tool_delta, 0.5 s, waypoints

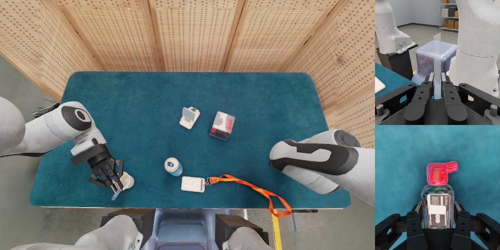R 413 735 115, 0 100 0, -29 0 -96, 44. L -254 614 4, 49 34 -80, -85 0 -53, 10. Camera 761, -1 93 37, 100 1 0

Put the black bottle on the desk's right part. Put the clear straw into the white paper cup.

R500502499500500500460 L478498499500498500491
